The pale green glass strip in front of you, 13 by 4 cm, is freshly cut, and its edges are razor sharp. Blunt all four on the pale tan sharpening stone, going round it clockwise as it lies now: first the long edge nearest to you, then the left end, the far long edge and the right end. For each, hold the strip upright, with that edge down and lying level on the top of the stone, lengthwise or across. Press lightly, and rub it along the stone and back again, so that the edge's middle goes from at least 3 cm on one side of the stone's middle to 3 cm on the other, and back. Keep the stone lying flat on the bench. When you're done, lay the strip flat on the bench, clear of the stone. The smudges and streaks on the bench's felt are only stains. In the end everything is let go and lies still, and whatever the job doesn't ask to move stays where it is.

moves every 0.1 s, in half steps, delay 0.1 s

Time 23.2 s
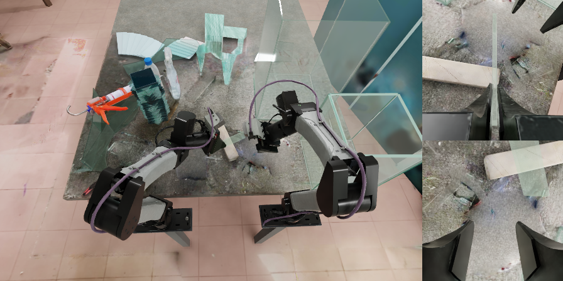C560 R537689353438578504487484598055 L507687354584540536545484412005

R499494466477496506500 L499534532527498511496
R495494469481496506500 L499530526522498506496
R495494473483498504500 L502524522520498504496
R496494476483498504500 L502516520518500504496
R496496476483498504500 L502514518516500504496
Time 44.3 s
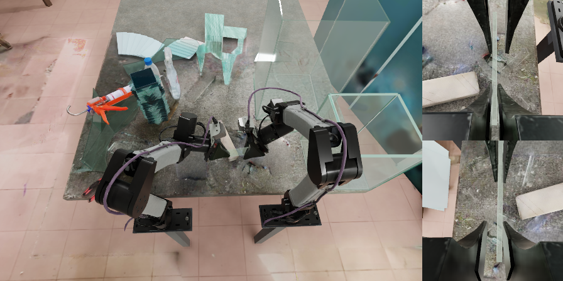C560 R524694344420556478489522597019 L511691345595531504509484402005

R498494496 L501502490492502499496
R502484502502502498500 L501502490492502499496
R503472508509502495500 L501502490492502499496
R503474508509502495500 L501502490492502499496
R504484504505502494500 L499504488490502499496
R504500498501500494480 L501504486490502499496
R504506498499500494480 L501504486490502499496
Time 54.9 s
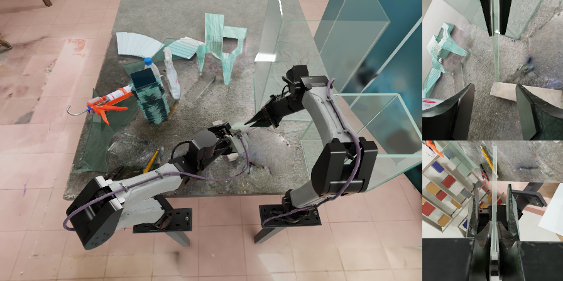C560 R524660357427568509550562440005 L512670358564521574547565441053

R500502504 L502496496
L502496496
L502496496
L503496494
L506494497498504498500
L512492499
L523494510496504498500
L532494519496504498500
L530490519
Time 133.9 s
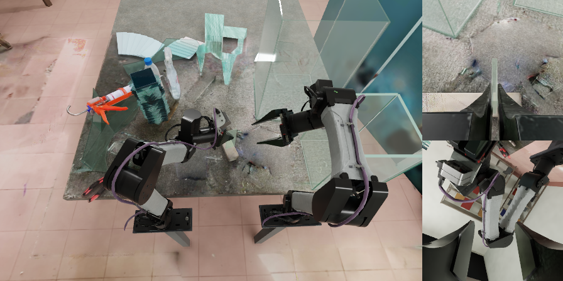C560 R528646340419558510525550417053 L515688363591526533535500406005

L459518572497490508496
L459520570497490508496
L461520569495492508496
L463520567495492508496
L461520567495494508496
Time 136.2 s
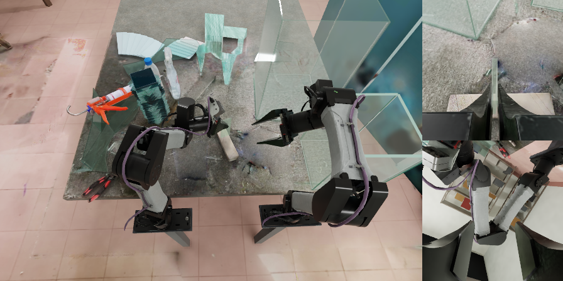C560 R528646340419558510525550417053 L511688375591525533534503406005

L515538411468500503496
L515538413468500503496
L514538417469500505496
L511538425469500505496
L507538432469500505496
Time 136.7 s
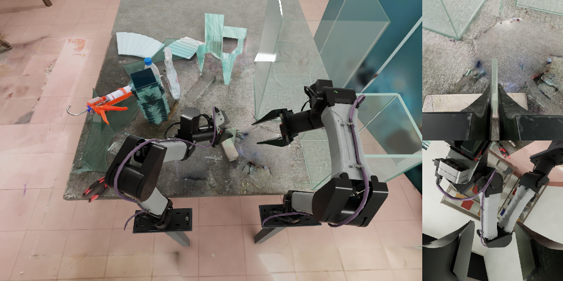C560 R528646340419558510525550417053 L514688366591525533533502406005

L502538440469500505496
L502538444471500505496
L499538448471500505496
L498528462478498504496
L497518474486496503496
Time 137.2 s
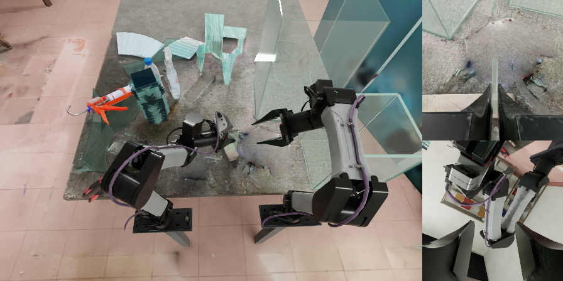C560 R528646340419558510525550417053 L517688360591526533534502406005

L496518476486498503496
L496518478484498502496
L496518478484498502496
L496518478484498502496
L496518480484500502496
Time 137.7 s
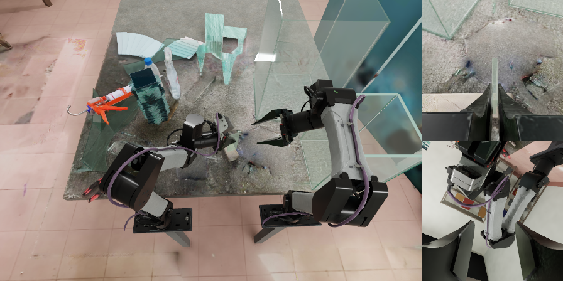C560 R528646340419558510525550417053 L517688359590526534535502406005

L496518480484500502496
L496518480484500502496
L496518480484500502496
L496518480484500502496
L496518480484500502496
L496518480484500502496
L496518481486500503496
L496518483488500503496
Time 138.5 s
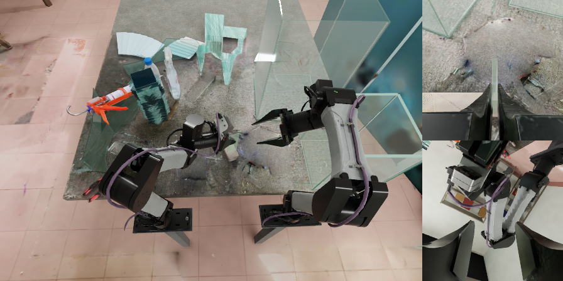C560 R528646340419558510525550417053 L517688359590526534535500406005

L495518485490500503496
L495518485490500503496
L493508493496500502496
L490496501502498500496
L490474501
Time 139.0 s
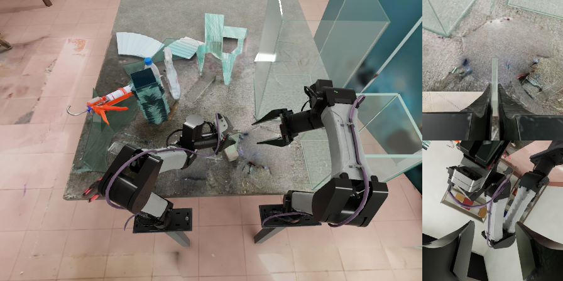C560 R528646340419558510525550417053 L517688358590526534535499406005

L492452501
L489434505506500503496
L491416513512500505496
L484432519518500518496
L474460516525500531496
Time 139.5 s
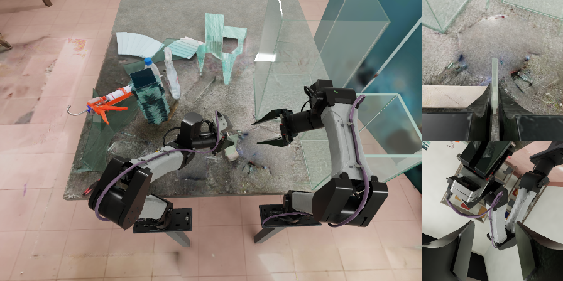C560 R528646340419558510525550417053 L515685355590530532535496407005

L461492512528500545496
L455508512527500551496
L455506512531500555496
L452500515535502554496
L452496517537502556496
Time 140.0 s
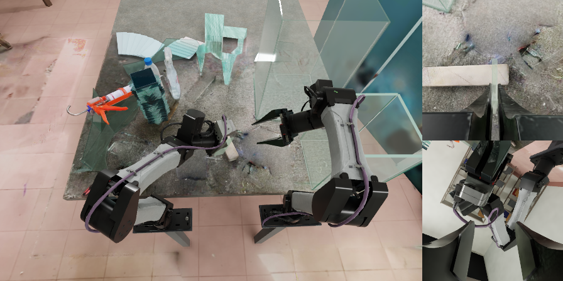C560 R528646340419558510525550417053 L508686352579551534532512406005

L450494521537502554496
L452492521539502554496
L451490523539502554496
L451486525539502554496
L449488527537500554496
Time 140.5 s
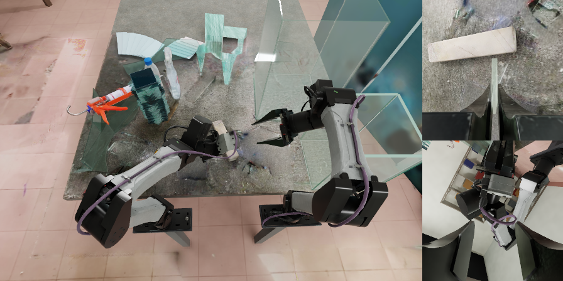C560 R528646340419558510525550417053 L501692349561569538522531407005

L449486527537500554496
L449486527537500554496
L447488525537500556496
L444492523537498556496
L440500520535498558496
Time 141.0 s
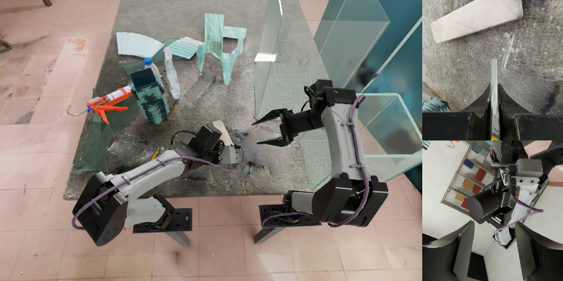C560 R528646340419558510525550417053 L493695348538580546506548412005

L436508516530496559496
L436508516530496561496
L436510514530496563496
L440518514527496557496
L446524515525496551496
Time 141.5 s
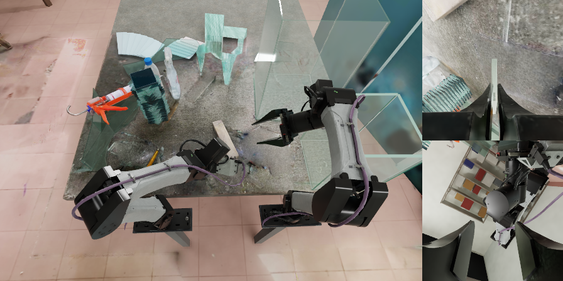C560 R528646340419558510525550417053 L485699347514581557487559420005

L464530521521496534496
L483536526520498520496
L497528530519498508496
L505520531518500504496
L511510531518500500496
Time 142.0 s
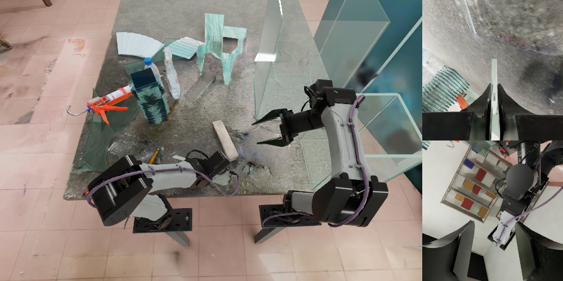C560 R528646340419558510525550417053 L477710345496580560475557422005

L511506529518500502496
L506504525516500502496
L504502524514500503496
L504502520512500503496
L504502519510500503496
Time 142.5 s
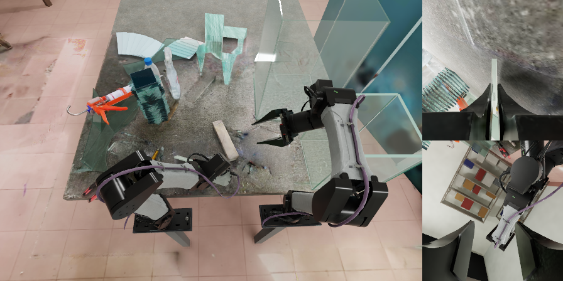C560 R528646340419558510525550417053 L478713346496578563475560424005

L503502514508500503496
L503502512
L503498514504502502514
L504496517504502502510
L501496506504502500508
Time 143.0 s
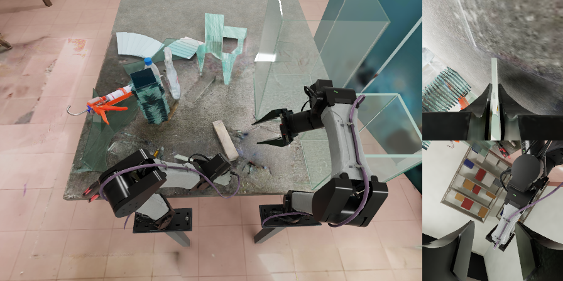C560 R528646340419558510525550417053 L478714347496576564475562425011

L498494498
L493494485
L492490477
L487484471
L479480468506496503500
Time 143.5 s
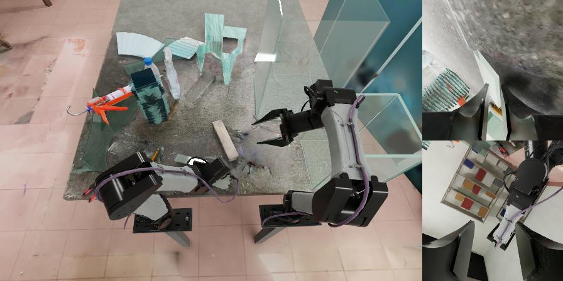C560 R528646340419558510525550417053 L479714344499577564474562426015

L475458471505494507500
L471438473505492509500
L470412483505490509530
L479390492505492509530
L484388502505492509518
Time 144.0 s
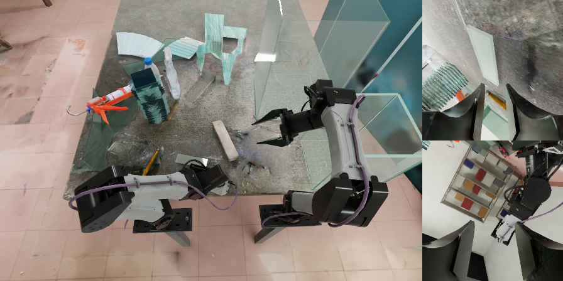C560 R528646340419558510525550417053 L477706337501577564475562426035

L482400502505494513500
L476434502505494515500
L478460504505496515500
L481472506505496511500
L491472511507496507500
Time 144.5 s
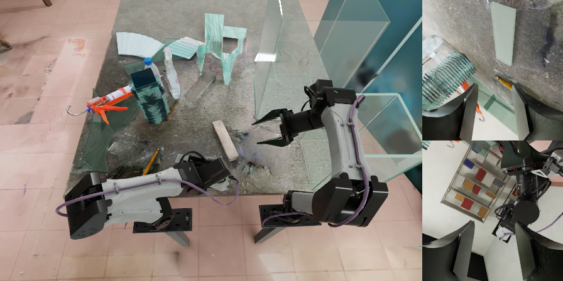C560 R528646340419558510525550417053 L476695336498577563475561425044

L497472514510496503500
L501470514510496501500
L500470516510496501500
L500470516510496501500
L500470516510496501500
L500470516510498501500
L500470516510498501500
L500470516510498501500
L500470516510498501500
L500470516510496501500
L503474514510498501500
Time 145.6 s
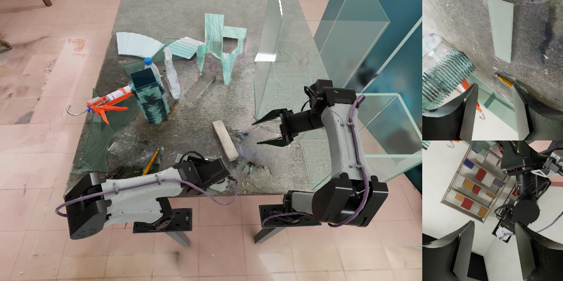C560 R528646340419558510525550417053 L475694336497577563474560425044

L501476512508498501500
L501478512508498501500
L501478512508498501500
L501478512508498501500
L501480512508498501500
L501480512506498501500
L501480512506498501500
L501480512506498501500
L503480510506498501500
L503480510506500501500
L501482510506500503500
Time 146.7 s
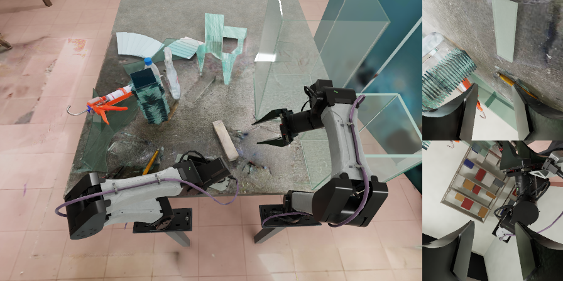C560 R528646340419558510525550417053 L475693336497577564475561425044

L499486508506498503500
L499486508506498503500
L499486508
L499486508
L499488508
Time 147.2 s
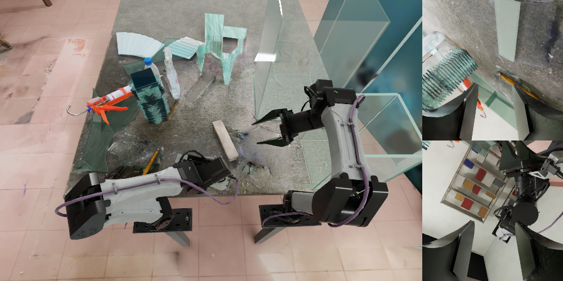C560 R528646340419558510525550417053 L475693336497576565475562426044

L499488508
L499488508
L499488508
L499488508
L501490506
L500494504
hold
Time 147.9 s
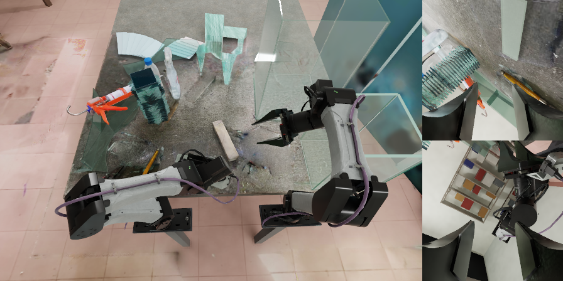C560 R528646340419558510525550417053 L476691337497575566475563427044

done
